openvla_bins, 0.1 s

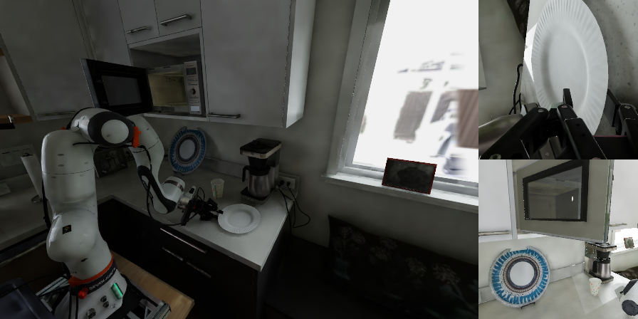R -105 296 944, 91 40 14, -42 84 34, 37. Camera 648, -2 -93 -36

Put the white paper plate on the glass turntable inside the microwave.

128 128 128 128 128 128 105
